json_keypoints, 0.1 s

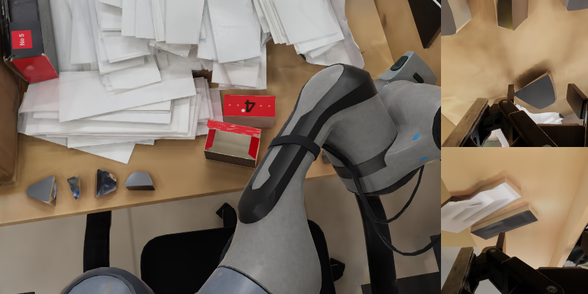R 353 -506 403, 51 -1 -86, -1 100 -2, 87. L 358 -240 25, 54 16 -83, -1 98 18, 64. Camera 6 -11 861, 32 0 -95, -13 -99 -5
{"right": {"points": [292.4, -505.6, 506.4, 354.0, -560.1, 403.9, 352.6, -452.8, 402.2]}, "left": {"points": [293.9, -258.7, 124.7, 357.5, -198.6, 32.6, 358.8, -281.1, 17.7]}}

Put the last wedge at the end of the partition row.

{"right": {"points": [292.4, -505.6, 506.4, 354.0, -560.4, 403.9, 352.6, -452.5, 402.2]}, "left": {"points": [299.3, -259.1, 123.2, 362.7, -201.8, 29.3, 362.8, -283.9, 16.0]}}
